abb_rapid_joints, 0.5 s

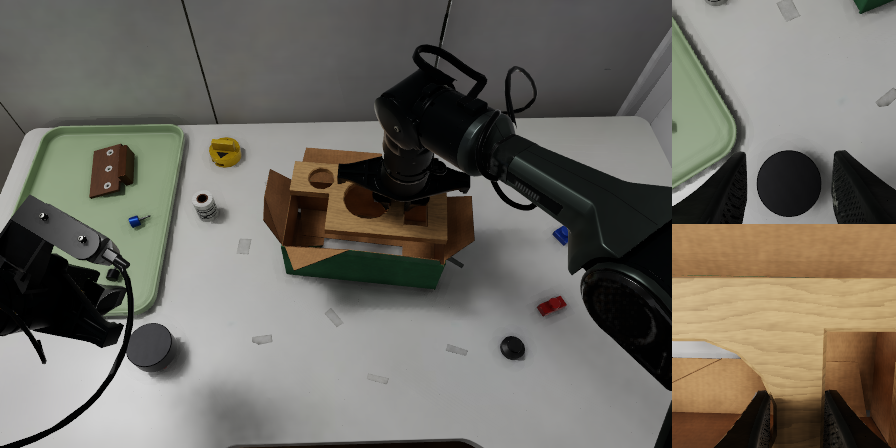R joints 32 117 -95 -9 66 43, 384 -96 140, 19 -2 -98, -12 -99 0, 22. L joints 4 54 -36 -24 49 46, 227 248 209, 47 -29 -83, -51 -86 0, 35. Camera -1 -2 698, 53 -1 -85, -2 -100 0
T_ROB_R: MoveAbsJ [32.2,117.5,-95.1,-8.8,66.2,43.0], vmax, fine, tool0;
T_ROB_R: g_MoveTo 22.2;
T_ROB_L: MoveAbsJ [3.6,54.5,-36.0,-24.4,49.3,45.9], vmax, fine, tool0;
T_ROB_L: g_MoveTo 34.8;

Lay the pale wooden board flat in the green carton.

T_ROB_R: MoveAbsJ [32.3,120.6,-88.6,-9.1,57.8,46.0], vmax, fine, tool0;
T_ROB_R: g_MoveTo 11.4;
